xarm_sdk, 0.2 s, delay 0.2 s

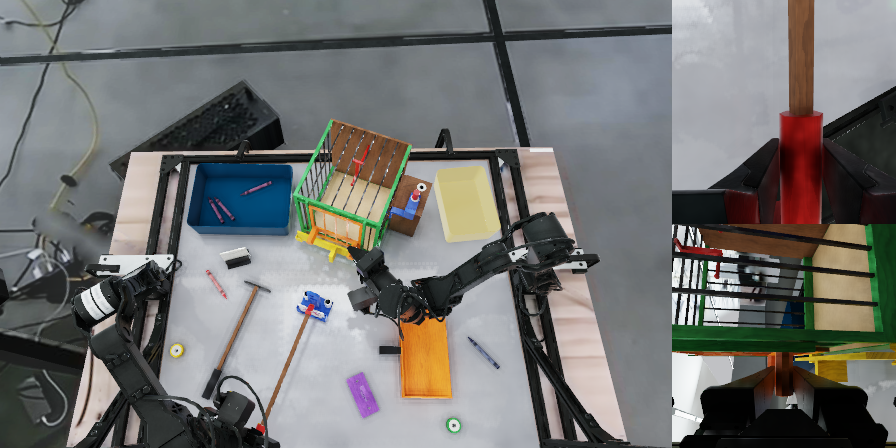R 46 -31 126, 76 63 -15, -7 -16 -98, 17. L -331 170 84, 3 -43 -90, -34 -85 39, 21. Camera -277 -1 1026, 40 1 -92, -1 -100 -1
right.set_servo_cartesian([46.5, -31.5, 125.9, -98.9, -4.6, -49.8])
right.set_gripper_position(178)
left.set_servo_cartesian([-330.8, 169.8, 84.0, 156.6, -10.0, -17.4])
left.set_gripper_position(228)

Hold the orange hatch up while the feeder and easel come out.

right.set_servo_cartesian([45.9, -32.9, 121.5, -99.3, -5.2, -49.8])
right.set_gripper_position(357)
left.set_servo_cartesian([-286.7, 225.7, 82.7, 157.2, -7.2, -14.5])
left.set_gripper_position(0)
